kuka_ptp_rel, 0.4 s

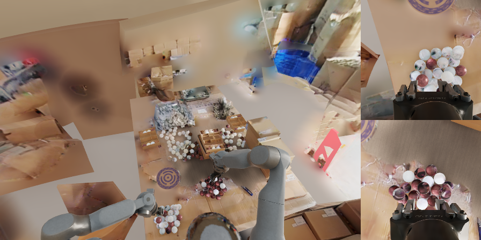R joints -127 -75 50 91 144 -36 4, 487 -194 131, 3 1 -100, 43 -90 0, 47. L joints 150 19 -86 -130 -146 26 -57, 299 209 132, 10 -10 -99, -10 -99 9, 46. Camera -51 68 1310, 70 -4 -71, -8 -100 -2

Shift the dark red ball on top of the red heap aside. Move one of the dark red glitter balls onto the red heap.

R: PTP_REL {A1 -0.96, A2 -2.32, A3 -1.16, A4 -2.05, A5 0.23, A6 -0.54, A7 -2.23}
R: GRIP(46.2)
L: PTP_REL {A1 -0.81, A2 3.91, A3 1.40, A4 1.34, A5 -3.32, A6 -1.10, A7 -2.15}
L: GRIP(46.2)
